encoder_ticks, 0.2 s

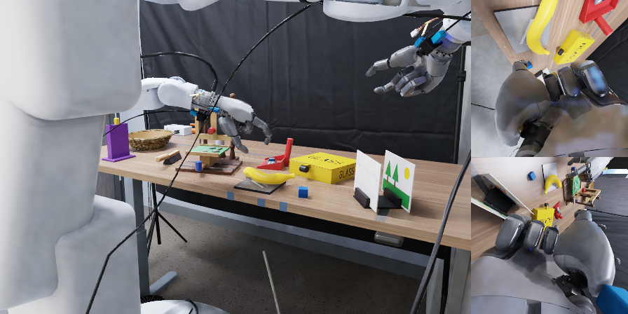R joints -103 -72 56 -85 40 -16 65, 407 -466 312, -8 91 -41, -69 25 68, 51, tips -50 -136 238, -49 -197 237, -20 -146 137, 1 -147 132, 19 -153 122. L joints 45 34 52 -124 71 -10 -25, 353 -163 129, 17 -33 -93, 61 -71 36, 51, tips -39 141 235, -39 203 236, -8 146 136, 12 148 131, 31 154 121. Camera -554 -615 336, 85 48 -23, 50 -87 1
873,1229,2684,1082,2505,1869,2782,51,-50,-136,238,-49,-197,237,-20,-146,137,1,-147,132,19,-153,122,2563,2434,2637,634,2851,1931,1759,51,-39,141,235,-39,203,236,-8,146,136,12,148,131,31,154,121

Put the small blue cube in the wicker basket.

873,1229,2684,1082,2505,1869,2782,50,-50,-136,238,-49,-197,237,-20,-146,137,1,-147,132,19,-153,122,2506,2359,2686,702,2872,1901,1730,50,-39,141,235,-39,203,236,-8,146,136,12,148,131,31,154,121
